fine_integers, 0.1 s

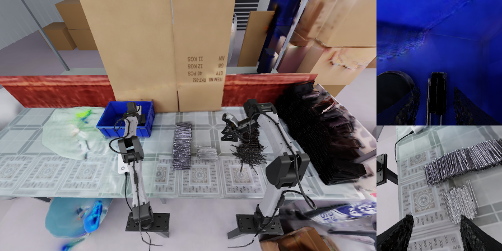R 349 -107 252, 0 74 -68, 94 -23 -25, 55. L 645 439 51, 63 7 -77, 14 -99 2, 39. Camera -113 57 877, 65 2 -76, 2 -100 -2
34931,-10727,25211,-19609,-13749,-6006,5512,64487,43918,5090,-29253,-2153,-10480,3950

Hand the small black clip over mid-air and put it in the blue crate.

35047,-10652,24893,-19599,-13709,-5914,5630,63505,43973,8394,-29041,-2195,-10781,4050
